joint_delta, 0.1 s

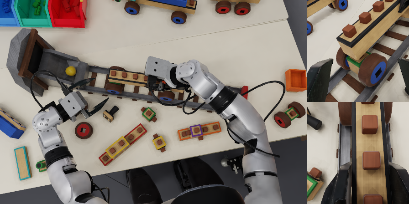R joints -78 -26 49 35 33 41 46, 379 33 82, 23 68 -70, 95 -33 -1, 31. L joints -49 47 -15 56 -30 -23 -78, 369 179 100, 48 -83 -28, -87 -41 -27, 63. Camera 138 62 822, 23 -4 -97, -17 -98 0

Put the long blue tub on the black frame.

R504501502505498492500469 L500500500500500500500501
